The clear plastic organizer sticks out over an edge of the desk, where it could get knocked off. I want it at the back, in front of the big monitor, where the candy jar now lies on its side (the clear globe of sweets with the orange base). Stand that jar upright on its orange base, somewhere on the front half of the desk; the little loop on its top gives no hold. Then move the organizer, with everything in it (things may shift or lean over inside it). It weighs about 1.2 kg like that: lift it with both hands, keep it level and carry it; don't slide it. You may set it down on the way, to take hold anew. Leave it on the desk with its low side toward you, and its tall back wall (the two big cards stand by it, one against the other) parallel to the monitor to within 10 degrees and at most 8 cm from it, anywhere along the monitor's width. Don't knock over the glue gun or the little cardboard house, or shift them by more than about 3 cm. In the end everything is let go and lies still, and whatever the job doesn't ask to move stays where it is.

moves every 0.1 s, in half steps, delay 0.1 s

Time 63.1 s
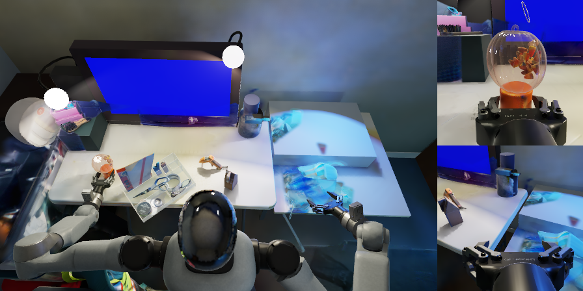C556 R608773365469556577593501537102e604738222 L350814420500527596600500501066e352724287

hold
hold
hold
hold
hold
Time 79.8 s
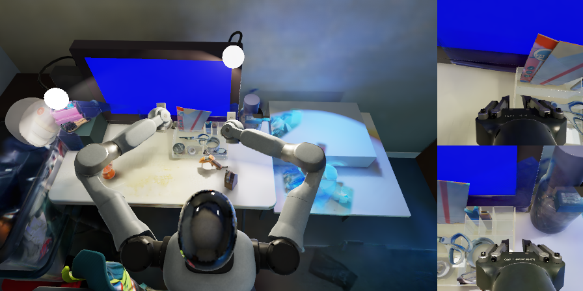C556 R515788463500581558600502498026e586707366 L434788470500586551600496507026e386700357

hold
hold
hold
hold
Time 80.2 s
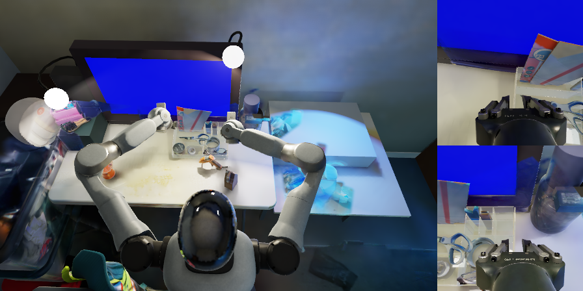C556 R515788463500581558600502498026e586707366 L434788470500586551600496507026e386700357

hold
hold
hold
hold
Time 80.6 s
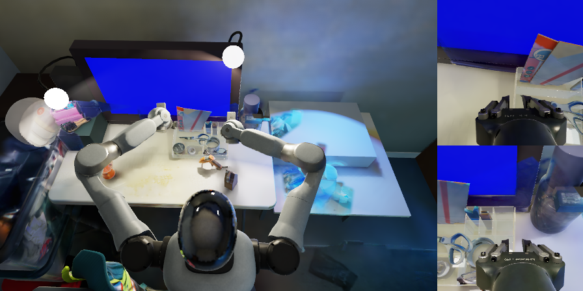C556 R515788463500581558600502498026e586707366 L434788470500586551600496507026e386700357

done
